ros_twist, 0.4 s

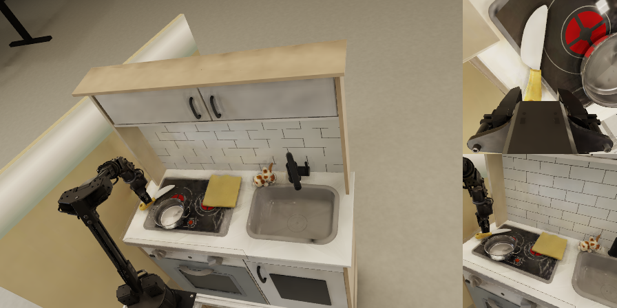R 293 162 51, -2 -1 -100, -59 -81 2, 43. Camera -197 -500 851, 59 37 -71, 24 -93 -28

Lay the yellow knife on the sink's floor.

twist: {linear: {x: -0.002, y: -0.003, z: 0.000}, angular: {x: 0.00, y: 0.00, z: 0.00}}
gripper: {position: 0.043}
